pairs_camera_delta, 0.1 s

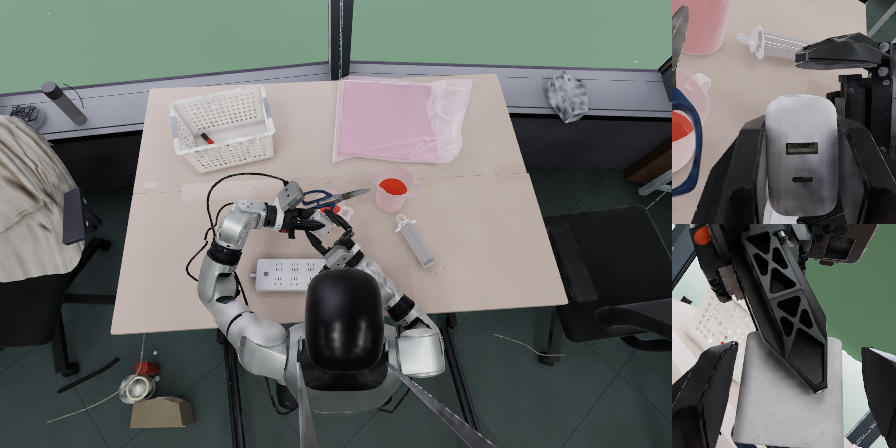R -42 -3 864, -70 -71 -3, 68 -66 -32, 65. L -40 -8 870, 89 7 45, 29 65 -70, 28. Camera 981, 1 -39 -92

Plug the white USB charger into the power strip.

R: position x=+4 y=+4 z=+2 rotation rx=-0.5 ry=+0.1 rz=-0.1 grip=+1 | L: position x=-1 y=-3 z=-2 rotation rx=+0.4 ry=+0.3 rz=+0.0 grip=-12
